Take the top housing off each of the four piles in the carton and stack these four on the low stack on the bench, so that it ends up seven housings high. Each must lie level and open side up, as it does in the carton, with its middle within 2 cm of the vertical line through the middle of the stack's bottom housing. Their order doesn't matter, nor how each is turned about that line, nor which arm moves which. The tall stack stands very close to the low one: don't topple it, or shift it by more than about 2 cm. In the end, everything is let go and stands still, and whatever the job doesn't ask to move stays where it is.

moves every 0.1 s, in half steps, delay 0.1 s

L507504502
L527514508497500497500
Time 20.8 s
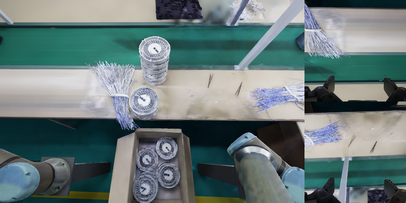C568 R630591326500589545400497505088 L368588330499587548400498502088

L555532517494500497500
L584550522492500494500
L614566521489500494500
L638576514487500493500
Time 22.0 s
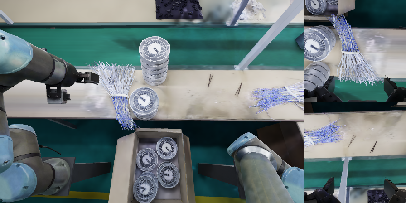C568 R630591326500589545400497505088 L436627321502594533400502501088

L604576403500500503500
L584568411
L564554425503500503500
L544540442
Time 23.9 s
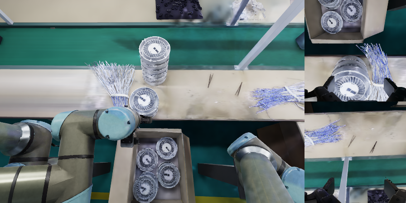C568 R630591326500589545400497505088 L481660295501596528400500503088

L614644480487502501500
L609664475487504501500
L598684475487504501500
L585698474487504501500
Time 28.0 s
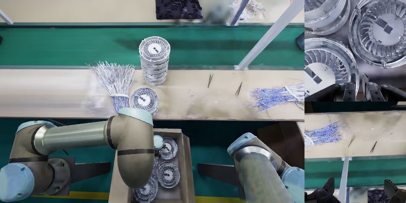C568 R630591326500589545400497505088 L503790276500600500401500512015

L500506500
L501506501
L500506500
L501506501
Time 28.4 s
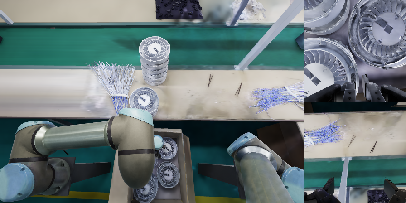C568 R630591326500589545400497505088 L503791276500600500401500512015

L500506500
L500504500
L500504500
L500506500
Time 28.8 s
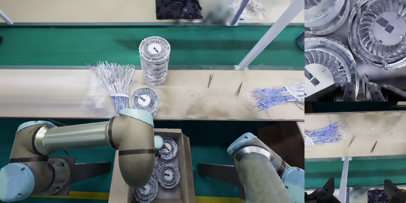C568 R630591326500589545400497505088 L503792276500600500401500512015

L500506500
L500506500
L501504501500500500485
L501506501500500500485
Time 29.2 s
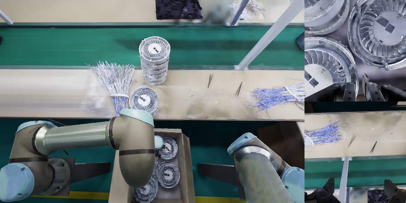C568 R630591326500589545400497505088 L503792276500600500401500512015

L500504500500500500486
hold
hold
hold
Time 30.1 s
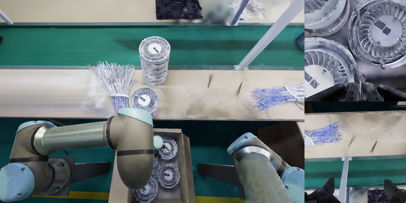C568 R630591326500589545400497505088 L502787275500600500401500512005

L495388457500492500496
L491382447500486500496
L491382447500482500496
L491384447500476500496
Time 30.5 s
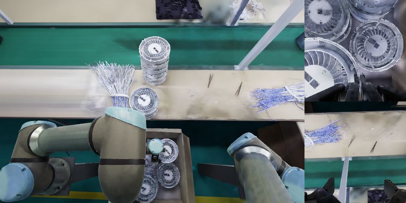C568 R630591326500589545400497505088 L501767267500600500400500506005

L491382450500474500496
L491380456501474499496
L491378462500474497496
L491376473500474497496
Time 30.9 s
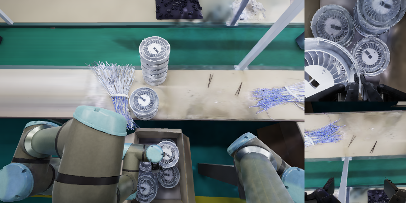C568 R630591326500589545400497505088 L499746259500600500400500490005

L491374479499474499496
L492372491500474500496
L493372498500474500496
L494374514500474500496
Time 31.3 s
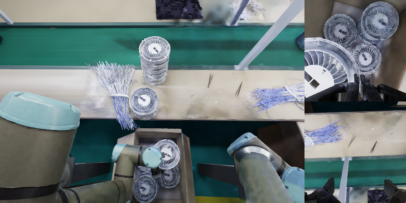C568 R630591326500589545400497505088 L497724255500600500403500474005

L494374523500474500496
L494378537500474500496
L495378541499474499496
L495384552499474499496
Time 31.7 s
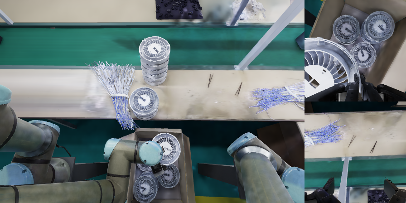C568 R630591326500589545400497505088 L495702260499600500409500459005

L496384556499472499496
L494390566500472500496
L493392571501472499496
L487398576501476499496
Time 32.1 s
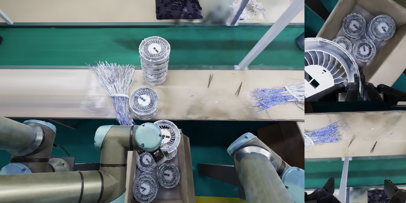C568 R630591326500589545400497505088 L494682270500600500417499444005

L484402579501480499496
L479418576500488500496
L476432567500492500496
L482462539
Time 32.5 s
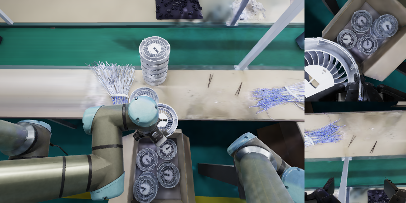C568 R630591326500589545400497505088 L491666284500600500424500435005

L494480517
hold
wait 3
L481512538
L433540612
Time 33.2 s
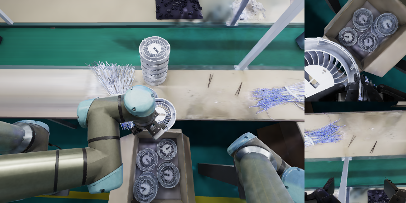C568 R630591326500589545400497505088 L489662288500600500425500434005

L380566676
L378564659
L427536583
L478512521
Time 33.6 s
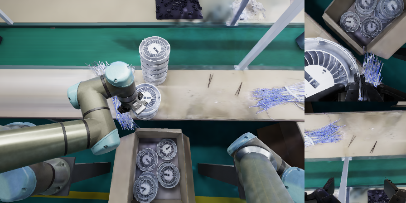C568 R630591326500589545400497505088 L472671313500600500425500434005

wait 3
L500504500
L500504500
L500506500
L500506500
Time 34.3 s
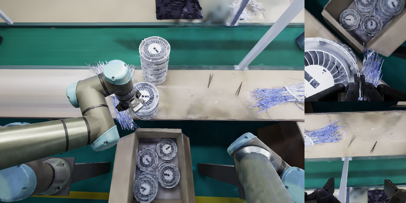C568 R630591326500589545400497505088 L471673314500600500425500434005

L500506500
L500506500
L500506500
L500506500
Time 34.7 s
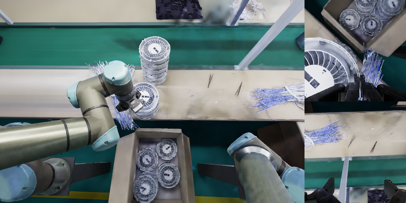C568 R630591326500589545400497505088 L471673314500600500425500434005

L500506500
L500506500
L500506500
L500504500
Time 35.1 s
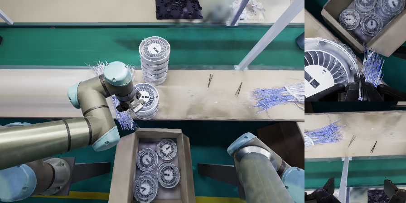C568 R630591326500589545400497505088 L471674314500600500425500434005

L500504500
L500506500
L500506500
L500506500
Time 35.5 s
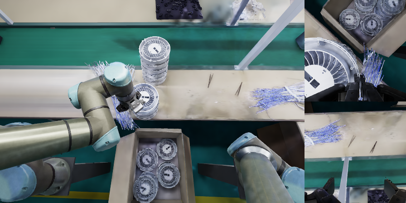C568 R630591326500589545400497505088 L471675314500600500425500434005

L500500500
hold
L499498499
hold
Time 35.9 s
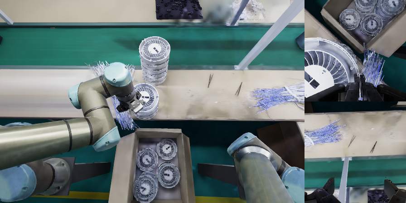C568 R630591326500589545400497505088 L471675314500600500425500434005

L500498500500500500514
L500498500500500500506
L500482500500500500506
L500464500500500500495
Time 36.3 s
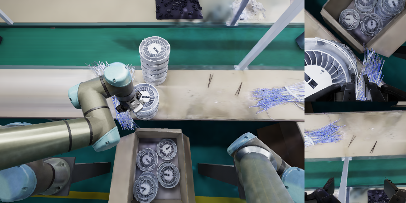C568 R630591326500589545400497505088 L470675314500600500425500434013

L500440486
L501428469
L501424438
L502430421
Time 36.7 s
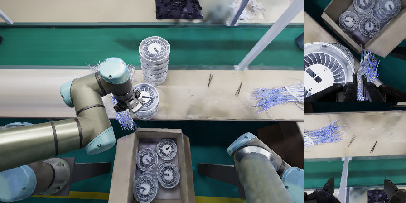C568 R630591326500589545400497505088 L470665310500600500425500434010

L501458441
L498482474
hold
hold
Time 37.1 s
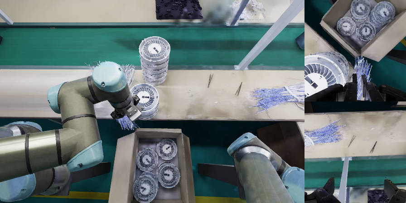C568 R630591326500589545400497505088 L471658301500600500425500434010

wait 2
L507508499
L529526489500496500500
L561556474500492500500
L590590455500488500500
L609622437500486500500
L618650415500482500500
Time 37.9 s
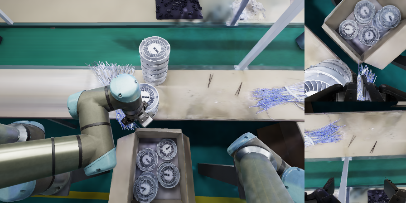C568 R630591326500589545400497505088 L482669296500600500428500430010

L617674394500480500500
L605694372500478500500
L584710356500478500500
L557720346500476500500
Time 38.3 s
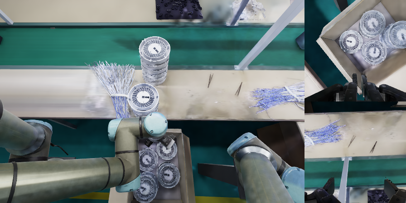C568 R630591326500589545400497505088 L502700277500600500438500422010

L527722341499476501500
L496718346499476501500
L469706355499478501500
L449688374500478500500
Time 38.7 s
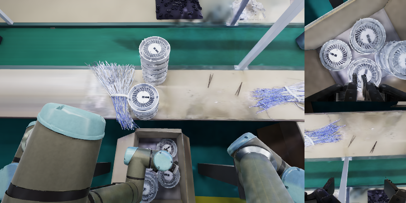C568 R630591326500589545400497505088 L506739249500600500450500413010

L434666394501480501500
L430642415501482501500
L432614435501486501500
L446582455500490500500
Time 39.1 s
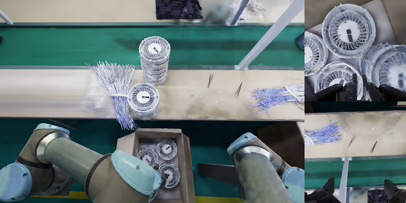C568 R630591326500589545400497505088 L495768231500600500461500408010

L465548475
L483522491
L494506497
hold
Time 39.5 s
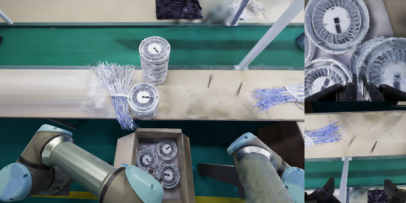C568 R630591326500589545400497505088 L490776226500600500464500407010

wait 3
L501502499500498500505
L503504500500498500505
L504504502500500500505
L504504502
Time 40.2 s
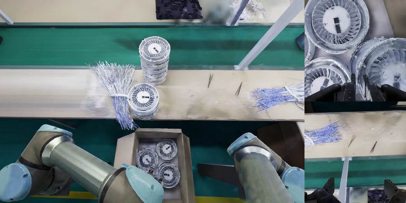C568 R630591326500589545400497505088 L490777226500600500465500406015

L504504502
L503504500
L501504501
L501504501
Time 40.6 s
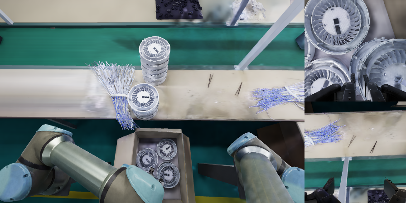C568 R630591326500589545400497505088 L490777226500600500464500407016

L501506501
L500506500
L500506500
L500506500
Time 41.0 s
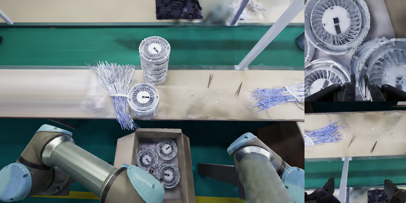C568 R630591326500589545400497505088 L490778226500600500464500407016

L503506500
L500506500
L503504500
L500506500
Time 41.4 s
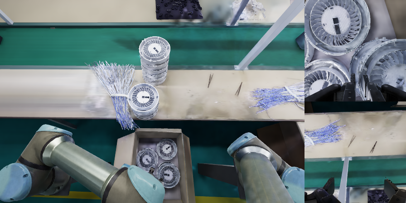C568 R630591326500589545400497505088 L490779226500600500464500407016

L501506501
L500506500
L500504500
L500504500
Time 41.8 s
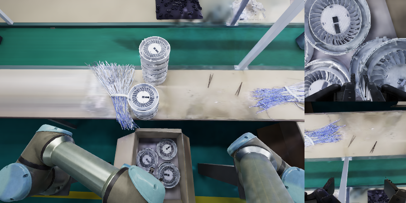C568 R630591326500589545400497505088 L490780226500600500464500407016

L500506500
L501506499
L503506500
L501506499
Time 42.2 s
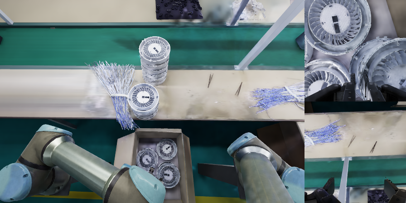C568 R630591326500589545400497505088 L490781226500600500464500407016

L500506500500500500485
L500506500500500500485
L501502501500500500486
hold
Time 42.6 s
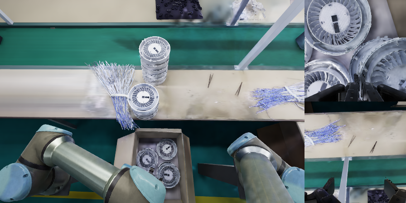C568 R630591326500589545400497505088 L490782226500600500464500407005

hold
hold
L501484501
L501466501
L501434507
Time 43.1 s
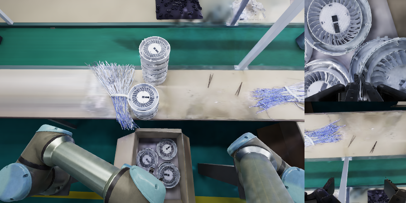C568 R630591326500589545400497505088 L490781226499600500464500407005

L503416511
L507392521499508499496
L512382527499516499496
L519374537499528499496
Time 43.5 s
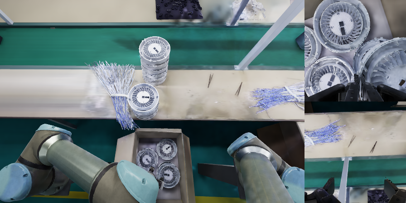C568 R630591326500589545400497505088 L491766229500600500462500408005

L523376539500534500496
L525376543501540499496
L526378544501540499496
L523380550500540500496
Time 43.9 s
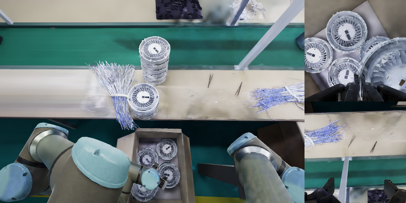C568 R630591326500589545400497505088 L494744236500600500443500418005

L523380553500540500496
L521380554499540499496
L521382554499540499496
L520384558499538499496
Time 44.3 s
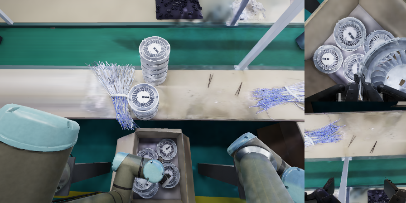C568 R630591326500589545400497505088 L498723245500600500424500435005

L519384560500538500496
L516384563500538497496
L514384564500538500496
L513386565499538499496
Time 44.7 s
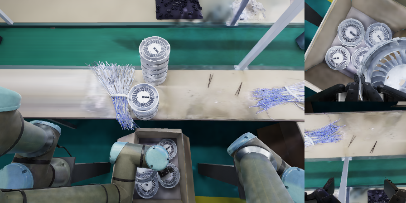C568 R630591326500589545400497505088 L501702256500600500411500455005

L513386565500538500496
L511386567500540497496
L510386568501540499496
L507388571500542500496
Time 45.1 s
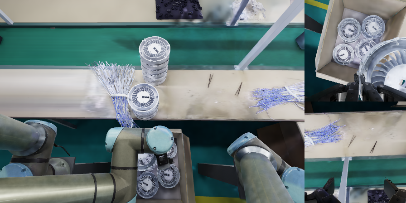C568 R630591326500589545400497505088 L503682268500600500403500477005

L506390572500542500496
L504392576500540500496
L501394579500536497496
L501410576500524500496
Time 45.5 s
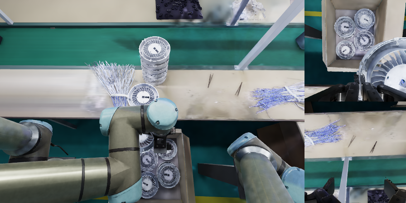C568 R630591326500589545400497505088 L503663281499600500400499503005

L500426572499514499496
L502460542
L501484518
hold
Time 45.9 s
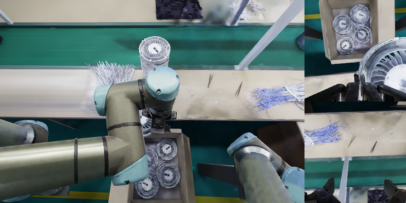C568 R630591326500589545400497505088 L503651292500600499401500512005

hold
L506510538
L511536625
L507564712
L496566704
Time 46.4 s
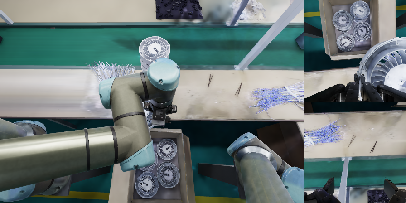C568 R630591326500589545400497505088 L505655305500600499401500512005

L493540614
L497512531
hold
hold
